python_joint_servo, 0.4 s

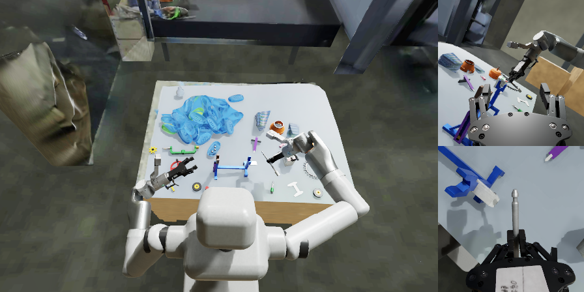R joints 77 61 -82 -87 55 61 46, 460 -243 136, 11 42 -90, 69 -69 -24, 7. L joints 16 29 -11 -108 -56 25 -61, 371 154 252, 47 -85 23, -82 -32 48, 70. Camera -122 19 1243, 51 1 -86, 3 -100 1
right.servo_j([1.351, 1.068, -1.436, -1.516, 0.965, 1.060, 0.796])
right.gripper.move(0.007)
left.servo_j([0.279, 0.498, -0.191, -1.879, -0.983, 0.430, -1.062])
left.gripper.move(0.070)

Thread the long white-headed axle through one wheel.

right.servo_j([1.253, 1.186, -1.288, -1.727, 1.505, 0.995, 0.395])
right.gripper.move(0.000)
